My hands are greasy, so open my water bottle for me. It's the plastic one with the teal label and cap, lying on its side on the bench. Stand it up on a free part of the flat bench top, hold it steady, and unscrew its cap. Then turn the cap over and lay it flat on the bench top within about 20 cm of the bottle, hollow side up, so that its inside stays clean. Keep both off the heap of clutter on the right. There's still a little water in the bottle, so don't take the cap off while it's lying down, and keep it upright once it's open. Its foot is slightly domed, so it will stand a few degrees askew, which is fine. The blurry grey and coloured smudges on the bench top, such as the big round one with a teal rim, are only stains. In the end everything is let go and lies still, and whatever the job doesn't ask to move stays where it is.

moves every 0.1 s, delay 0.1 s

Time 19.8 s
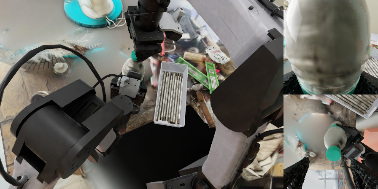C563 R509599334489599503527506404075 L511633336523511597597502477068

R502517494494499497500
R502516493494499497500
R502517494494499497500
R502515493495499497500
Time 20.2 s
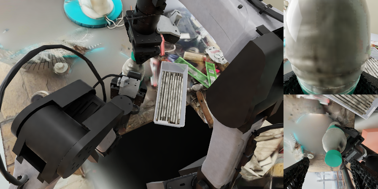C563 R509601334490600500527503404075 L511633336523511597597502477068

R502512493496499498500
R502509493496499498500
R502508494497499498500
R502508494497499498500
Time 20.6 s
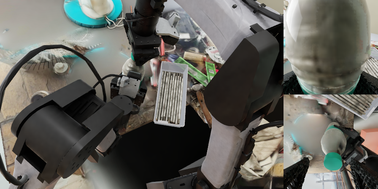C563 R509603334491600499527501404075 L511633336523511597597502477068

R502507494497499499500
R502507494497499499500
R502507494497500499500
R502507494497500499500
R502507494497499499500
R502507494497499499500
R502507494497499499500
R502507494497500499500
R502507494497499499500
R502506495
R502505496
R501505496
